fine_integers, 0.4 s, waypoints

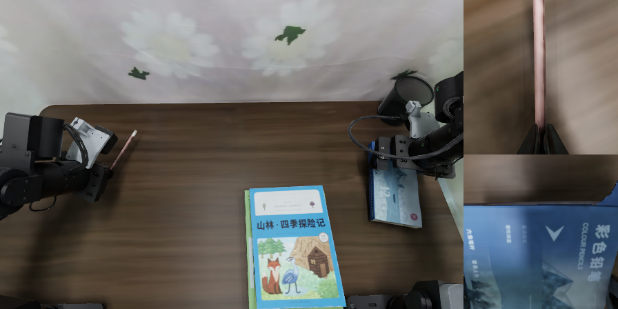R 286 -380 46, 17 -3 -99, -16 -99 0, 97. L 281 255 43, 45 -19 -88, -42 -91 -2, 6. Camera 56 -3 565, 45 -2 -89, -2 -100 1
28600,-37951,4625,31064,-2467,2680,9746,28126,25533,4335,28882,-6403,7510,636

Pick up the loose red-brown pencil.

29151,-38026,5557,30978,-2458,3239,9198,28473,25612,5254,28824,-6452,8063,0
